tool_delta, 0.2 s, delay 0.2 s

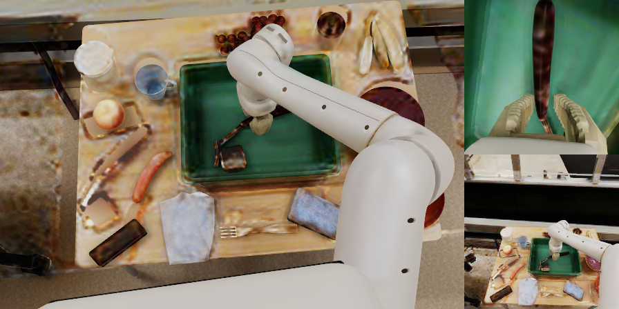R 53 1230 487, 0 100 0, 38 0 -92, 36. Camera 1250, 0 95 31, 100 0 0

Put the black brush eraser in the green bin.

R500501492500500500501
